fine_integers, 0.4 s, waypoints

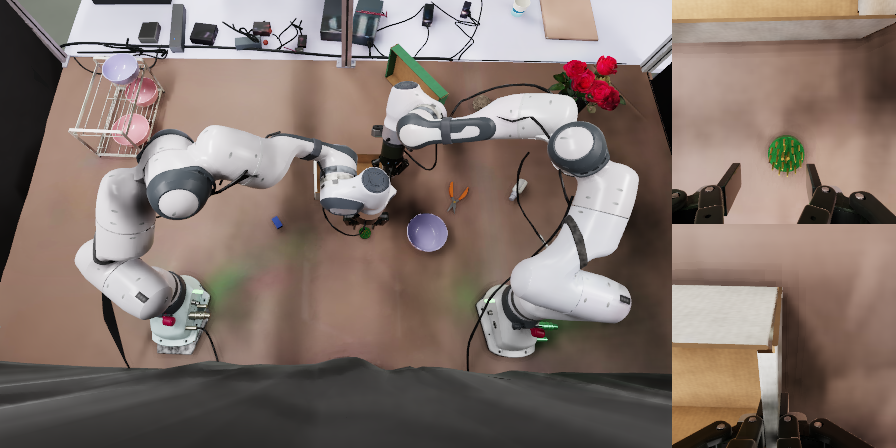R 426 -146 43, -44 5 -90, 12 -99 -11, 10. L 243 -63 72, 1 2 -100, 4 -100 -1, 57. Camera -147 4 1219, 32 2 -95, 3 -100 -1
42557,-14598,4265,-29748,-2117,6773,979,24290,-6281,7249,-31262,-560,-108,5734

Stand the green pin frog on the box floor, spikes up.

42825,-15030,3423,-30318,-1663,6702,21,23878,-6781,7353,-31415,-249,85,5720
